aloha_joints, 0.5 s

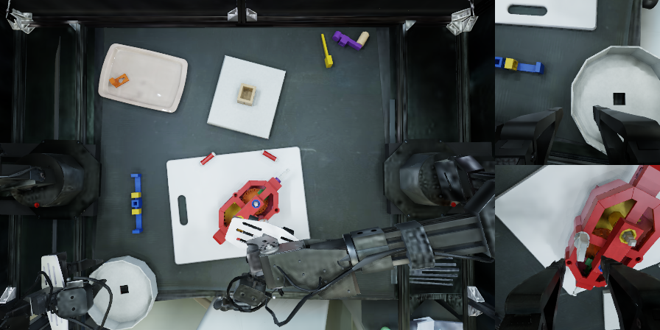R joints 14 16 -2 0 75 -53, -104 -52 131, 0 -1 -100, 37 93 -1, 37. L joints -77 -12 48 29 56 -105, -217 334 84, 6 -40 -92, -99 -16 1, 36. Camera 15 -8 701, 3 -1 -100, 0 -100 1
[-1.347, -0.206, 0.830, 0.510, 0.971, -1.826, 0.58, 0.243, 0.281, -0.036, -0.003, 1.314, -0.922, 0.59]

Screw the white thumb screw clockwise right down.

[-1.340, -0.201, 0.828, 0.507, 0.972, -1.827, 0.60, 0.244, 0.289, -0.021, -0.004, 1.287, -0.856, 0.57]
